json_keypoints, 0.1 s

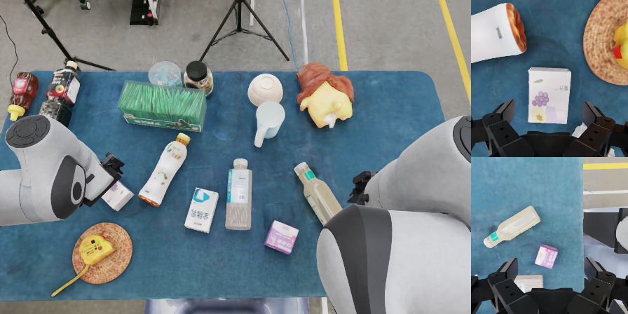R 326 -252 301, -3 -2 -100, -100 -2 3, 85. L 418 317 77, 0 1 -100, -82 58 1, 85. Camera 223 -39 846, 37 2 -93, 8 -100 1
{"right": {"points": [329.7, -248.8, 420.5, 378.1, -250.8, 298.8, 273.2, -252.7, 302.4]}, "left": {"points": [418.1, 316.0, 197.0, 374.7, 347.0, 77.4, 460.4, 286.5, 76.6]}}

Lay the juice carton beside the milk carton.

{"left": {"points": [420.2, 316.3, 191.4, 376.7, 347.6, 71.9, 461.8, 286.2, 70.9]}}
